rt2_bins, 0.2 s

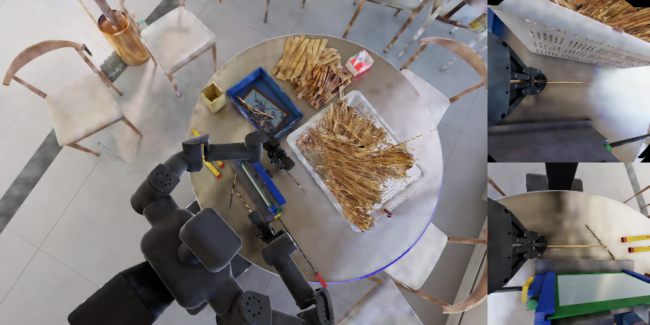R 231 -84 47, 1 30 -95, 100 -4 0, 5. L 506 65 56, 10 -41 -91, -99 -1 -11, 5. Camera 182 -24 1450, 13 16 -98, 78 -62 0

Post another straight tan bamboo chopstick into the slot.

0 128 128 128 128 128 128 255 127 141 147 123 127 127 255
